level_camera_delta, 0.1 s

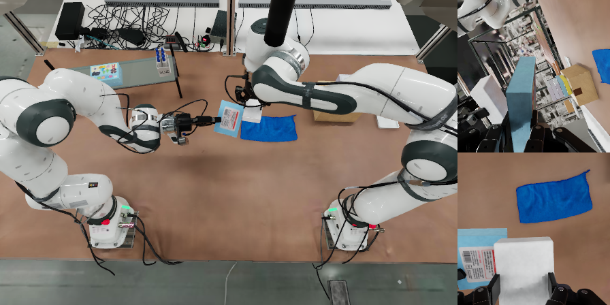R 109 790 541, 2 100 -1, 98 -3 -19, 59. L -25 890 541, 100 -1 8, -2 92 39, 26. Camera 1159, 2 91 40, 100 -2 0

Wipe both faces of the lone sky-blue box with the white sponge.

R529495530501492502461 L500505495535500504474
